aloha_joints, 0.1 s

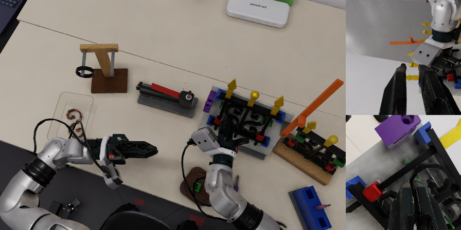R joints -52 -39 52 -24 20 57 -34, 394 -72 143, 98 16 -10, 18 -58 79, 4. L joints -15 63 -11 -10 17 -57 1, 235 69 217, 26 -95 16, -4 -18 -98, 15. Camera 75 -34 922, 34 12 -93, 32 -95 0
[-0.256, 1.108, -0.190, -0.166, 0.305, -1.000, 0.026, 0.18, -0.900, -0.675, 0.908, -0.421, 0.356, 0.992, -0.601, 0.05]

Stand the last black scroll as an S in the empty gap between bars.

[-0.256, 1.108, -0.190, -0.166, 0.305, -1.000, 0.026, 0.18, -0.920, -0.680, 0.885, -0.421, 0.391, 1.025, -0.566, 0.00]
